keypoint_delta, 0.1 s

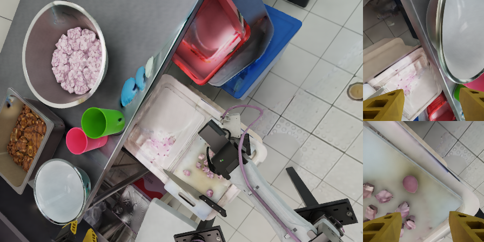R -63 765 -102, -3 100 4, 99 2 11, 45. L -511 538 -369, -36 81 46, -44 -59 68, 53. Camera 869, -32 95 -4, 95 32 0

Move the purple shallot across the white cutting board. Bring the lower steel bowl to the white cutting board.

R486510501509500492500499490 L491495497490498492496495508
